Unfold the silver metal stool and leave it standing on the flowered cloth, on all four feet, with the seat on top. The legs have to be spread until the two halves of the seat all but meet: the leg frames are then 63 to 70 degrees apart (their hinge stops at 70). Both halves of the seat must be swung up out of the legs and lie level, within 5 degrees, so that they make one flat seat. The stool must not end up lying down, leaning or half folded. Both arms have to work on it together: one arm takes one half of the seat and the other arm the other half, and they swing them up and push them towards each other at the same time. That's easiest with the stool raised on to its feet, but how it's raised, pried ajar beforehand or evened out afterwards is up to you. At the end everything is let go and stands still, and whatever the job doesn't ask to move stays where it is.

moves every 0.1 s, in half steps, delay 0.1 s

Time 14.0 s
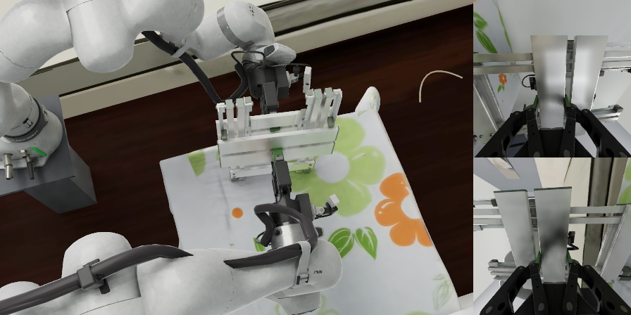C573 R524801348487502599501600498056e455710259 L525802355512483402497401517056e437731393

L497506497
L497506497
L499506497
L499506497
L499506497
L499506497
L499506497
L499506497
L499506497
L499506497
R501502492494498500490 L497506508506502500490
R500500481488498498490 L498506518510502501490
R505496455474498495490 L495506545527500503490
R510494432460500495490 L494508574540500505490
R514484414449502493490 L491502601554498508490
R518476405446504492490 L490496617563498509490
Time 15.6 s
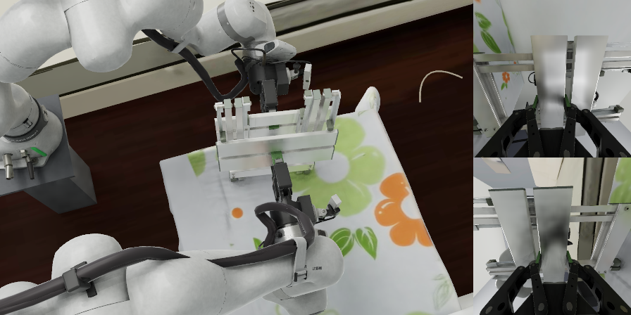C573 R523800344484514598503599486056e451707258 L524802358511490401497401510056e436729393

R518468405446506492490 L487488618563496509490
R519462407446506490490 L488482616563496509490
R519456412446508490490 L489474613560494510490
R522450417448506491490 L488468610560494510490
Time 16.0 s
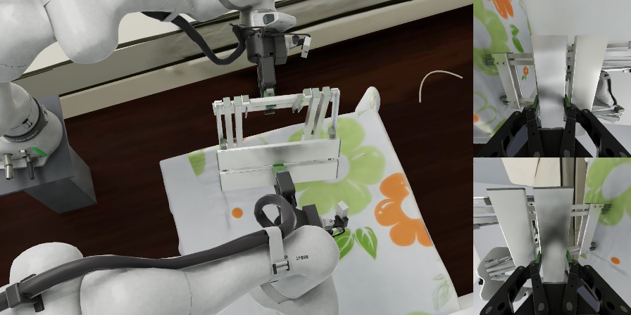C573 R524795333484541590507591459056e439700253 L522800372511517402499402483056e430720392

R521444425449506489490 L489460608558494509490
R521440431449506489490 L489456608557494511490
R521434437449504489490 L490448604557494511490
R523428444448504491490 L491444602557492511490
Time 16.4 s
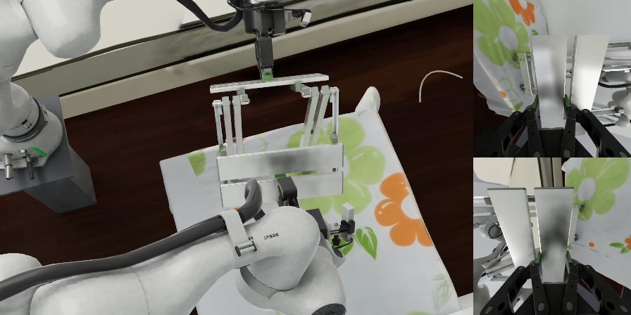C573 R525787323488565575510576436056e427695249 L521795385510542410502409458056e423713391

R523422451450502492490 L492438599557492511490
R524420460450502492490 L491434594556492510490
R524416468450502492490 L493428590556492510490
R519412475449500493490 L492424586556492509490
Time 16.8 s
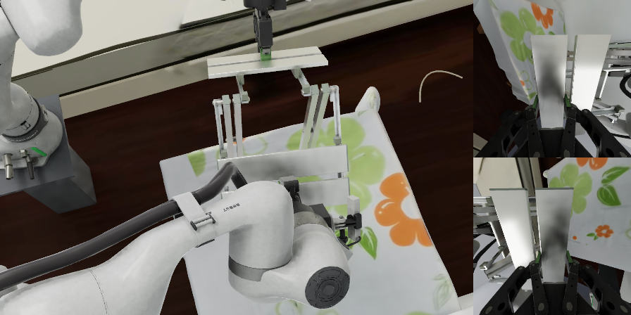C573 R526776315493583555512555417056e419693247 L519787396508565424505424436056e416707389

R515408480449498495490 L493418578556492509490
R513406486448498497490 L493414570555494506490
R511408506449498500490 L500410525553494505490
R508410526451498500490 L505408480551494505490
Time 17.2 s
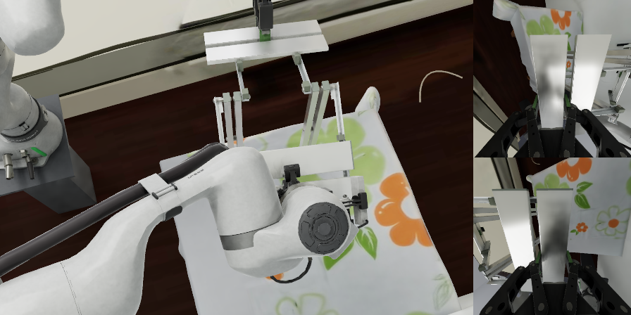C573 R527763312498595530513530406056e417693247 L518776405506582444508443418056e410703387

R511428529459498503490 L510418446543494504490
R514444526469498504490 L511428430537492504490
R514462520478496507490 L509448444527492503490
R513470517485498508490 L507456441521492501490
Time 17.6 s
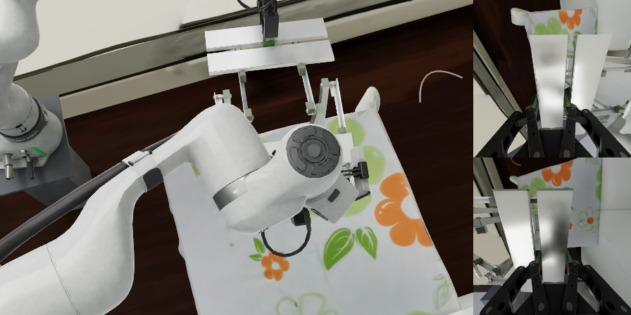C573 R527753312502600508513508401056e420693250 L520766397504593462508462408056e404700382

R509474518487498508490 L507460437519494500490
R506478519489498509490 L506464445515494501490
R507484517491498508490 L506470432515494501490
R505490516493498508490 L507476422513494500490
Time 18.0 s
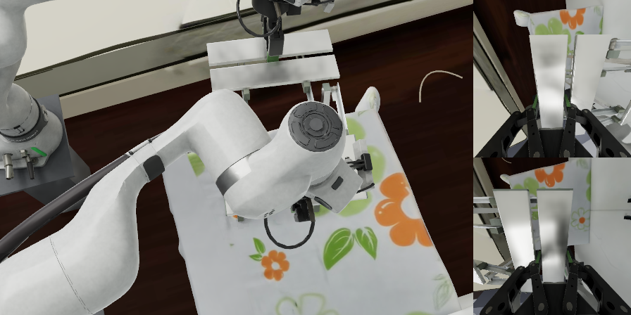C573 R528750310503600499513499401056e422694252 L521762388503596472510471405056e402699379

R504494518495500509490 L505480428509496499490
R503502516497500509490 L507488418508496501490
R501510515499498508490 L506496407506496500490
R502514520503498510490 L505498417504496501490
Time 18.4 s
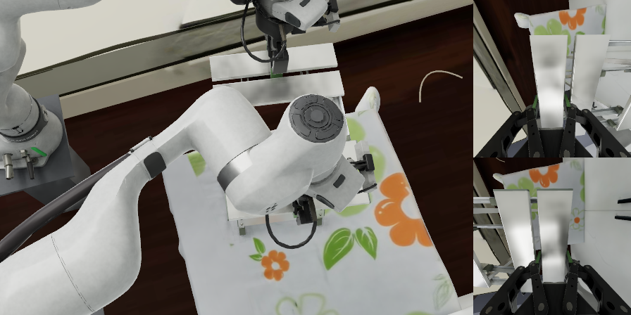C573 R529750307503600493513493401056e423694253 L522760378503598478510478403056e402698377

R501526517507498511490 L503506410
R499536516511500512490 L504512402502496501490
R497538520511498510490 L500514411
R495550520513498511490 L500520401
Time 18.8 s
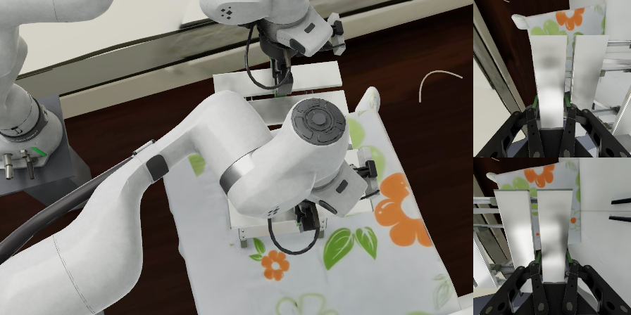C573 R530751304503599491513490401056e423694253 L524761368504598482510482402056e402699375

R495558520516498510490 L499528396
R493554521518498510490 L497524410497496503490
R494558519518498508490 L497526410
R494562517520498509490 L497528410499496504490
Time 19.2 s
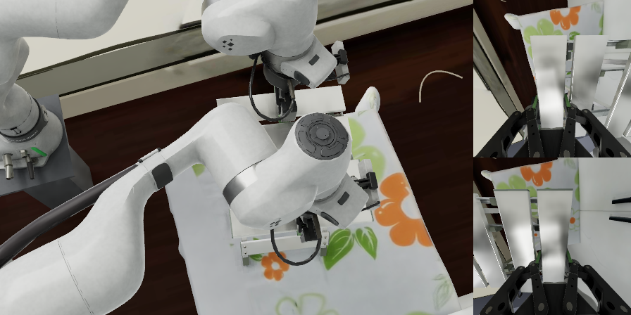C573 R530755300503599490513490401056e422694252 L526765357504599484510483402056e403699372

R495566509524498510490 L497526415501496503490
R495566503526498511490 L496522418503496503490
R494554511524498510490 L495514439
R494546511524500510490 L493506453501496503490
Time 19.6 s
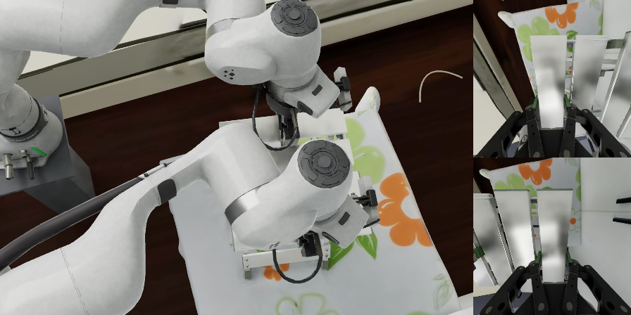C573 R531761295502600494513494401056e421693250 L527770347503599486510486402056e405700369

R494538513525500508490 L493500464503498503490
R495534509523500508490 L494496466
R496528501520500509490 L495496465503498503490
R497524497518498508490 L495498465
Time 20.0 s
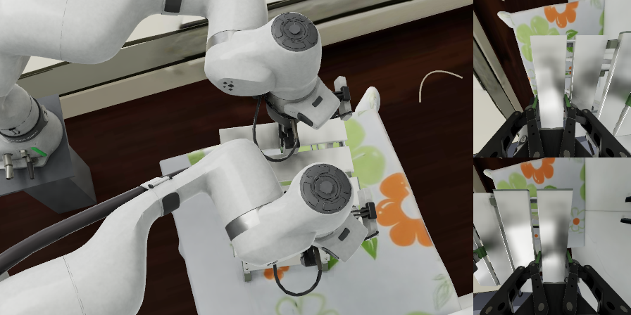C573 R531765294501600500513500401056e419693248 L527770344503599488510488401056e405701368

R499522497516498508490 L495500471503496503490
R499522497515498507490 L495500477503496503490
R499520496515500507490 L495500484503498503490
R500520494515500507490 L496502488503498503490
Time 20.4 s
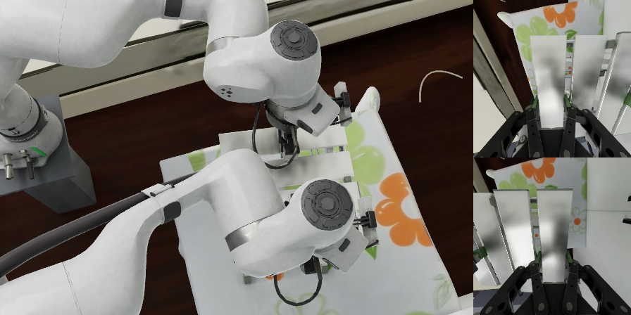C573 R531766292501600503514503401056e418693247 L527770342504599490511489401056e405701367

R499518496512500508490 L495502490503498505490
R501516496510500508490 L496502492503498505490
R501514498510498508490 L496504492503496505490
R500514500510498508490 L496502494503496505490
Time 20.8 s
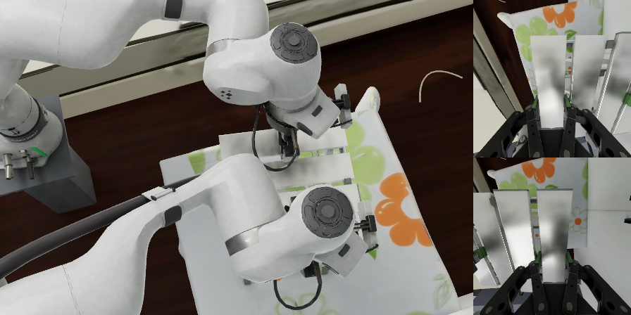C573 R531767291501600504514504401056e418693247 L527770341504599490510490401056e405701367

R502514501510498508490 L496502494503496505490
R502514501508500507490 L497502497
R501510503508500507490 L497504497
R503508505505500504490 L498504499
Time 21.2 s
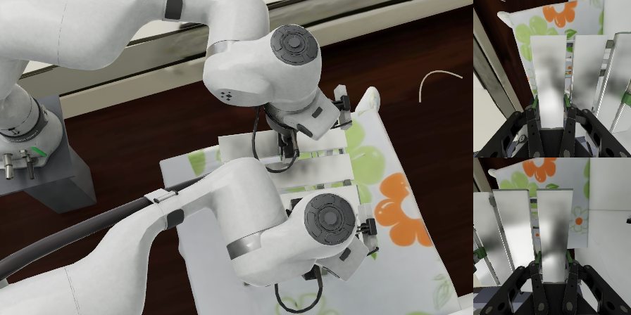C573 R531768290499600507514507401056e418693247 L526770341503599490511490401056e405701366

R503504505 L497504501
R502500507 L497504501
R502498507 L499504502
R502498507 L499504502
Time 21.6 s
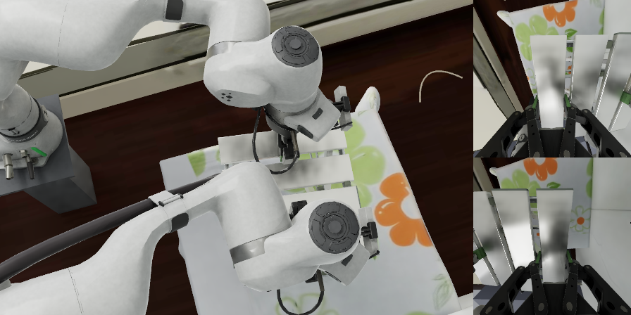C573 R531769290498600508514509401056e418693247 L526770340503600490511490401056e406701366

R502498507 L501504503
R502496507 L501504503
R502496507 L501504503
R503496505 L501504503
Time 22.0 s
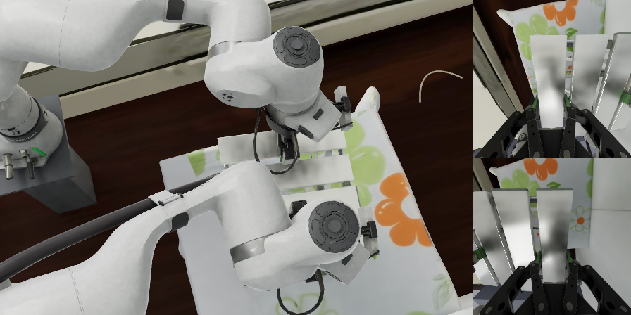C573 R531769290498600508515509401056e418693247 L526770340502600491511491401056e406701366

R503496505 L501504503
R503496503 L501504503
R503494503 L502504501
R503494503 L502504501
R500488500494500500490 L502504501
R499480497487500500490 L502504501
R499476497485500499490
R499470496484500499490
R498472493488500498490
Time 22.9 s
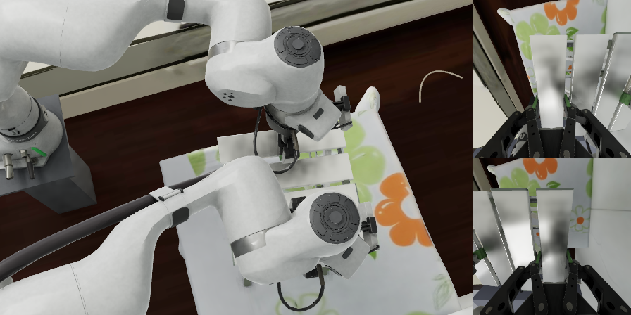C573 R530768291497600506515506401056e419693247 L526770341501600491512491401056e406702366

R498478493490500499490
R498480493492500497490
R498482493492500497490
R498482493492500497490
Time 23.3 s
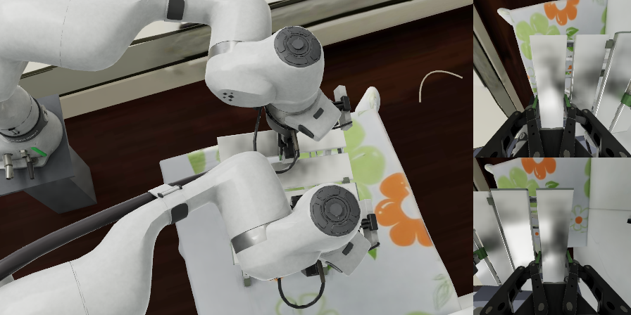C573 R530768291497600504515504401056e420693248 L526770341501600491512491401056e406702366

R498482493492500497490
R501482492492500497490
R501482492492500497490 L503500497
R501482492492500497490 L503500497
R501482492492500497490 L503500497
R501482492492500497490 L503500497
R501482492492500497490 L503500497
R501482492492500497490 L503500497
R500486494494500498490 L503494499504500499490
R499490496 L503488499508500501490
R499494496496500499490 L502482501510500501490
R499496497 L502484501512500502490
R499500497497500501490 L502482501512500502490
R498504499 L502482501512500502490
